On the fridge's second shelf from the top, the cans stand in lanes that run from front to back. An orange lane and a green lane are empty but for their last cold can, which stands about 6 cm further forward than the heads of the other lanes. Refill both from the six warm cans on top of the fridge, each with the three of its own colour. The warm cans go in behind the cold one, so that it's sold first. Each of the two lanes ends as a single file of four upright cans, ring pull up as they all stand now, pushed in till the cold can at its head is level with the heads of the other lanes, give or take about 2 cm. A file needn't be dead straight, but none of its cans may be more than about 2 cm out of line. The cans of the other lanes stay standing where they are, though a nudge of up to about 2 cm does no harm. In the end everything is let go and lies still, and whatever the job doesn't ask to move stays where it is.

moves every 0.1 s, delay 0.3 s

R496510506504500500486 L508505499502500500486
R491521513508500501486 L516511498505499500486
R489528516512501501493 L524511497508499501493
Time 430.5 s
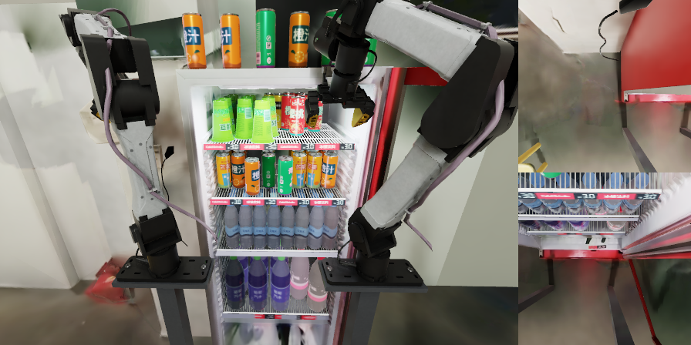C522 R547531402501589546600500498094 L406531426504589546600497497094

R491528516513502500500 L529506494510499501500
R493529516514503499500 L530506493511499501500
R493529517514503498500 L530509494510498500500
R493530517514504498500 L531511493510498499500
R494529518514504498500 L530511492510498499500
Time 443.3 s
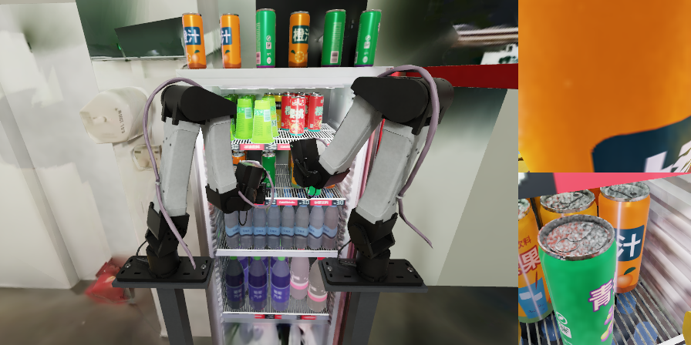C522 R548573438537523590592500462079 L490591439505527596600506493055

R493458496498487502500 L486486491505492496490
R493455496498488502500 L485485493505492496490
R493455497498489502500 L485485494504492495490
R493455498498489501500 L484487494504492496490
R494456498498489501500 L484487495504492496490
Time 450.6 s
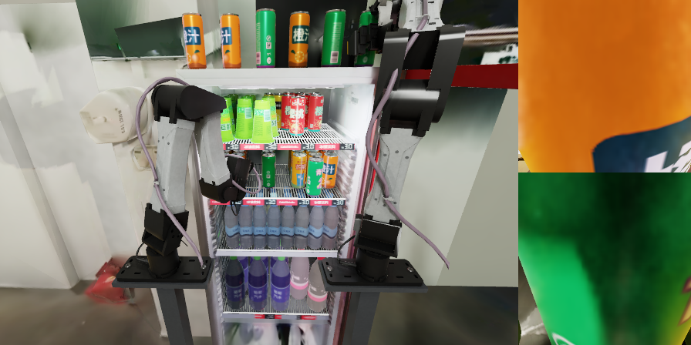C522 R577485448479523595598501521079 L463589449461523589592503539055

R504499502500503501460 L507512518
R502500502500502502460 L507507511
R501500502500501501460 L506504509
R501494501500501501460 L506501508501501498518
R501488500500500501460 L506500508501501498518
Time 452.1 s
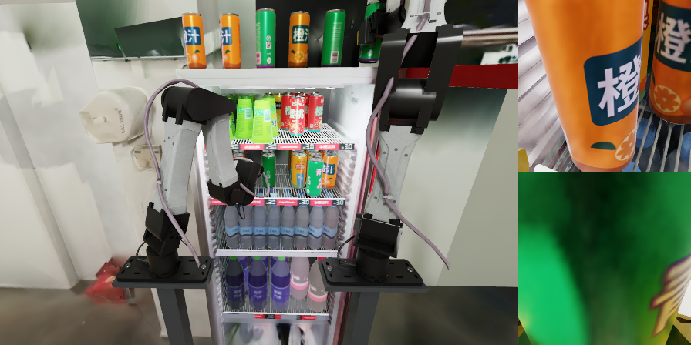C522 R578479439485528595599506514054 L470589445465523591594504535079

R481509463 L496470482499506500500
R483516467501501499490 L497469484499507500500
R483522472 L499470486498509501500
R483525475502502499490 L500471487498510502500
R483529481503502499490 L501470489497511502500
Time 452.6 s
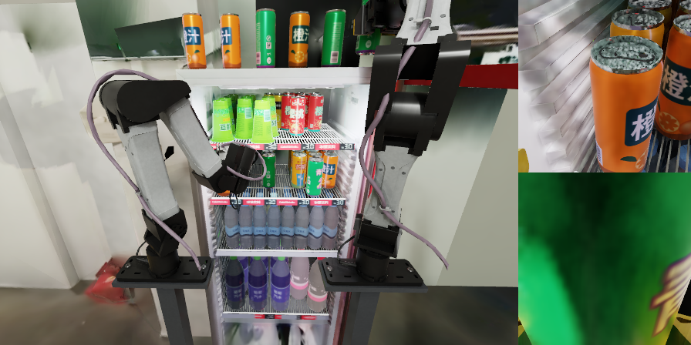C522 R569476423486523596599503514054 L468576438467522592594501533079

R485533485502502499490 L501469491497511502500
R489537490501503500490 L503463494499511500500
R493537494501504500490 L504456497500511499500
R494537497502504500490 L502455497500510499500
R496539499502505500490 L502456497500510500500
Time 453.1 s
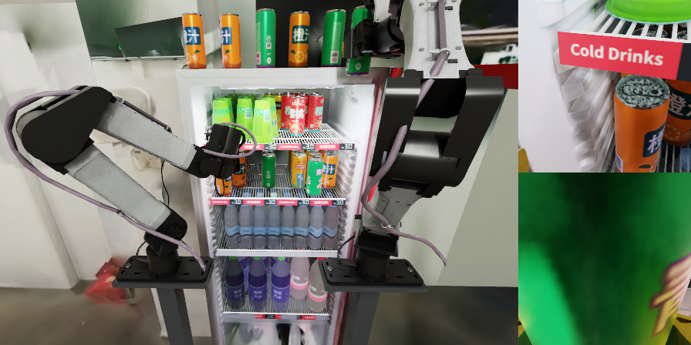C522 R560490413485523596599501515054 L463560430475522594597503525079

R496539500502505500490 L502456497500511500500
R497538500502506500490 L502456497499511500500
R497537501503506500490 L503455497499511500500
R498537501503506500490 L504455497499511499500
R499536502503506501490 L504457497499511499500
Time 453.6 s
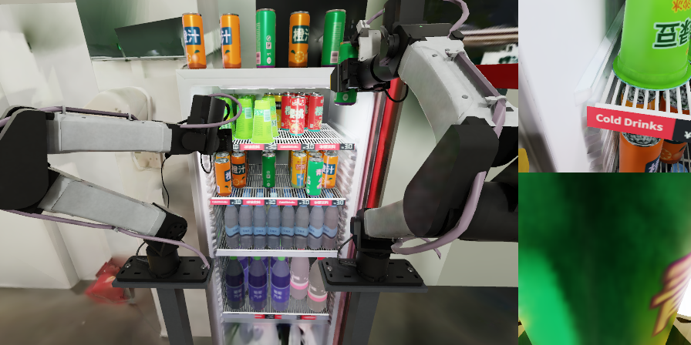C522 R554508412484523596599501516054 L460542427482521596598502518079

R499535502504506501490 L503456496499510499500
R497535503504506501490 L503455496500510499500
R497536503503506501490 L503455497500510499500
R497535505503507501490 L503456498499510500500
R498534507503507501490 L505457499498511500500
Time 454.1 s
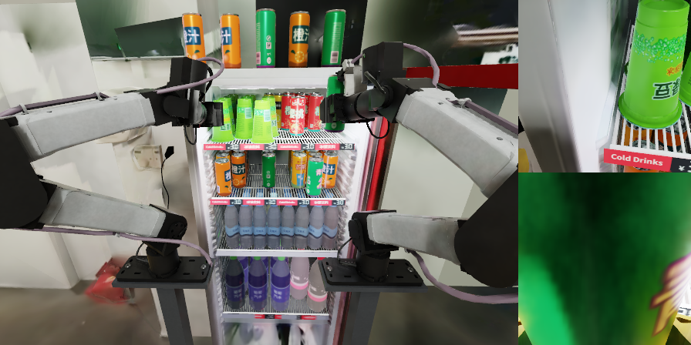C522 R550526414484522596599501516054 L456524425488521597599501512079

R496533507503507501490 L507459502498511501500
R496534508503507501490 L508459503498511500500
R495534508503507501490 L508460506498510501500
R495535509502508500490 L507460509498510500500
R493537509500508500490 L507462513497509500500
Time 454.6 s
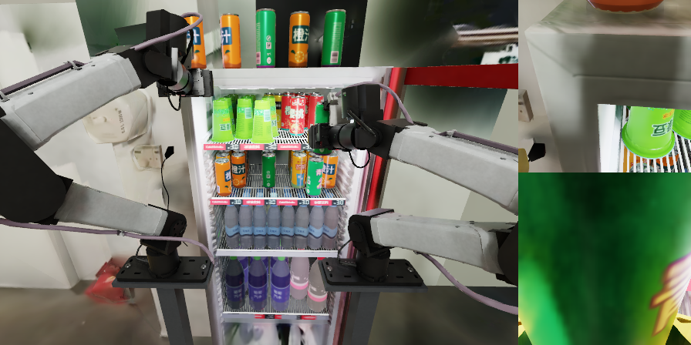C522 R544542417485522596599500515054 L452505422493520598600500507079

R493537508500508500490 L508464516497509500500
R493536507500508500490 L510468521498509500500
R493535506500508500490 L510473524498509500500
R491535504500509500490 L510485528497508500500
R491534502500509501490 L511494530497507500500
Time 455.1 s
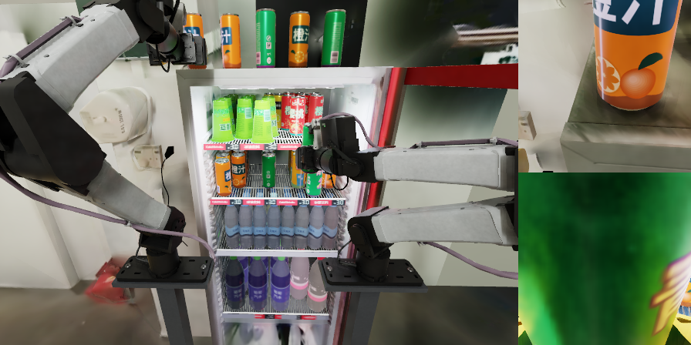C522 R537557421488521597599500513054 L450488426496520598600500504079

R492534499500509500490 L511500521497507500500
R494531498501510501490 L510500512498506500500
R501521498501509500490 L509498506499505499500
R503519497500509500490 L507495502501504499500
R502514497502509501490 L507495502501504499500
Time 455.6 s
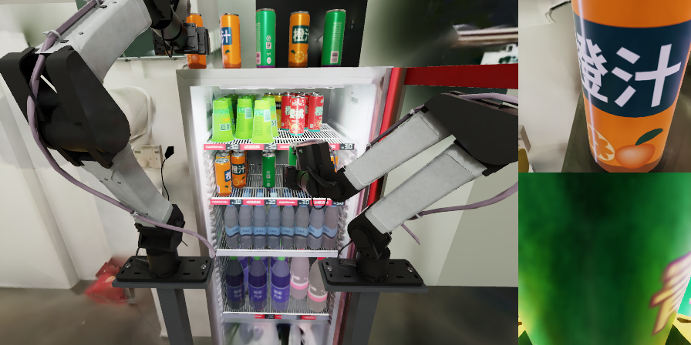C522 R527572423491522597600500509054 L451484436499524597600501501079

R499514497502508501490 L507497502500504499500
R503510498501507501490 L506498502500504499500
R504504499502507502490 L504500502
R502501500503506503490 L502502502
R500501500503506502490 L501501501
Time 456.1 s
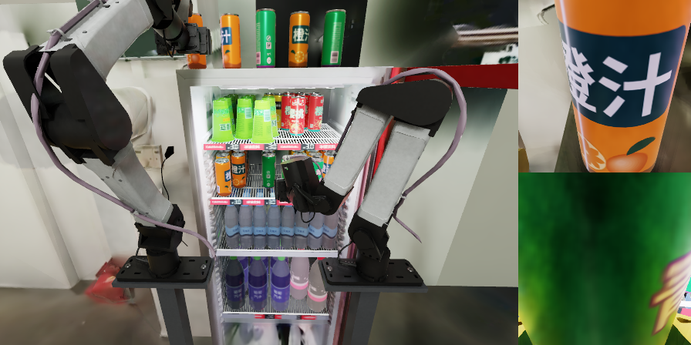C522 R523581422495524597600498505054 L452483436501523597600501499079

R500500501503506502490
R500497502504506503490
R499495503504505504490
R498496503504505504490
R499494503504505503490
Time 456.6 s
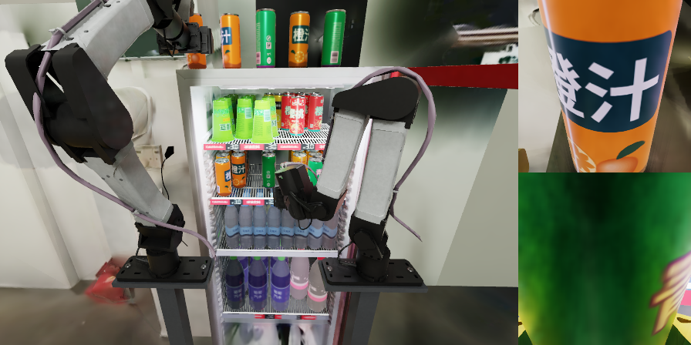C522 R522587421499525597600496503054 L453483437504523597600500496079

R501492503504505503490
R502490503504505503490
R503490503504504503490
R502490503504504503490
R502491502503504503490
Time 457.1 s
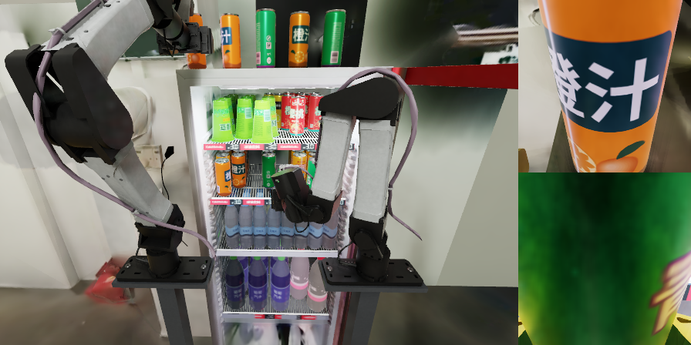C522 R521588421500525597600496501054 L453483437504523597600500496079

R502493502503503502490
R501494501502502502490
R501496501
hold
hold
